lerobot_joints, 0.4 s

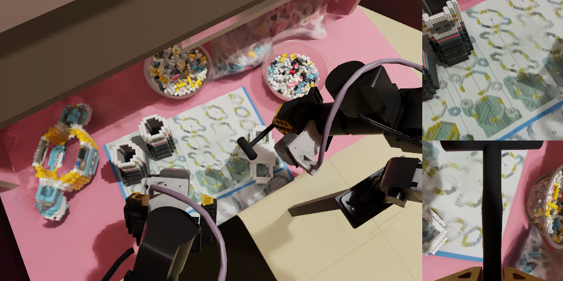R joints 33 56 43 -34 -7 -78, 230 -132 169, 50 49 -71, 72 23 66, 10. L joints -52 56 51 -44 -11 -14, 198 112 197, 56 -39 -73, -56 -83 1, 87. Camera 123 84 728, 25 -14 -96, -50 -87 0
{"right_j1.pos": 33.1, "right_j2.pos": 55.8, "right_j3.pos": 43.2, "right_j4.pos": -33.7, "right_j5.pos": -7.4, "right_j6.pos": -78.4, "right_grip.pos": 10, "left_j1.pos": -52.3, "left_j2.pos": 55.6, "left_j3.pos": 50.6, "left_j4.pos": -43.5, "left_j5.pos": -11.3, "left_j6.pos": -14.1, "left_grip.pos": 92}

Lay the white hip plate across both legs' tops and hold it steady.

{"right_j1.pos": 16.6, "right_j2.pos": 44.7, "right_j3.pos": 34.3, "right_j4.pos": -27.4, "right_j5.pos": -15.2, "right_j6.pos": -91.0, "right_grip.pos": 0, "left_j1.pos": -66.9, "left_j2.pos": 66.8, "left_j3.pos": 50.8, "left_j4.pos": -37.3, "left_j5.pos": -23.3, "left_j6.pos": -27.9, "left_grip.pos": 93}
